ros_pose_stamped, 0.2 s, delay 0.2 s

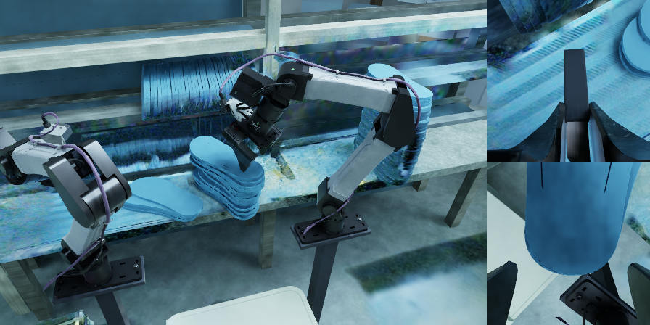R 115 -110 218, 35 33 -88, 65 -76 -2, 85. L 242 362 155, 76 -39 -52, -47 -88 -3, 17. Camera -607 107 780, 77 -21 -61, -26 -97 0
right_pose: {position: {x: 0.1146, y: -0.1096, z: 0.2179}, orientation: {x: -0.909, y: -0.334, z: -0.229, w: 0.098}}
right_gripper: {position: 0.0854}
left_pose: {position: {x: 0.2420, y: 0.3620, z: 0.1547}, orientation: {x: 0.843, y: -0.217, z: 0.481, w: 0.107}}
left_gripper: {position: 0.0168}

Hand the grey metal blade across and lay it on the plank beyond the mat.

right_pose: {position: {x: 0.1143, y: -0.1082, z: 0.2218}, orientation: {x: -0.925, y: -0.288, z: -0.239, w: 0.069}}
right_gripper: {position: 0.0868}
left_pose: {position: {x: 0.2386, y: 0.4037, z: 0.1315}, orientation: {x: 0.841, y: -0.165, z: 0.506, w: 0.102}}
left_gripper: {position: 0.0000}
